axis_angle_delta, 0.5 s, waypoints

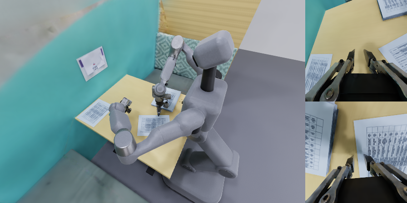R 312 -35 24, 1 0 -100, -50 87 0, 31. L 539 88 99, 25 -65 -72, -96 -5 -29, 28. Camera -23 672 991, 34 -61 -72, -87 -49 0

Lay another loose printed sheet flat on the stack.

right position: -0.1 -0.1 -1.0; rotation: -0.52 0.70 -0.49 0.3; gripper: 0.0
left position: 0.0 0.0 0.0; rotation: 0.10 -0.27 0.96 0.1; gripper: 2.8
